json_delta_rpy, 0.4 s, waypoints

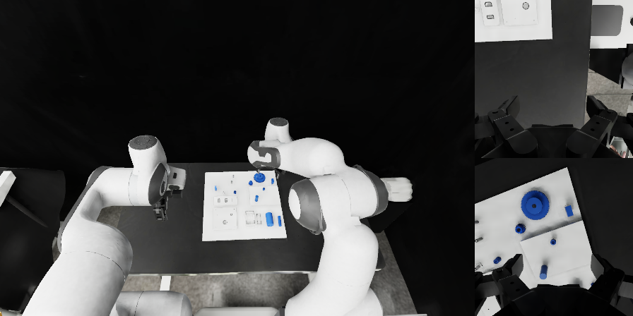R 596 -162 147, -1 1 -100, -31 -95 0, 85. L 331 247 307, -2 1 -100, -100 1 2, 85. Camera -111 21 1093, 65 -3 -76, -2 -100 2

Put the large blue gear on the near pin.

{"right": {"position": {"x": 73.2, "y": 19.8, "z": -57.2}, "rotation": {"roll": -0.3, "pitch": -0.5, "yaw": 18.2}}}
